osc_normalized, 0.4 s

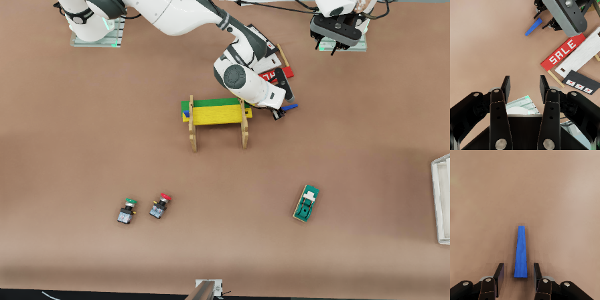R 358 242 17, -17 53 -83, 95 30 -1, 41. L 302 333 293, 0 0 -100, -44 -90 0, 46. Camera 891 38 1033, -34 -1 -94, -1 100 0

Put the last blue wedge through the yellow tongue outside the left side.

[0.004, 0.002, 0.002, 0.000, 0.000, 0.000, 0.08, 0.000, 0.000, 0.000, 0.000, 0.000, 0.000, -0.03]
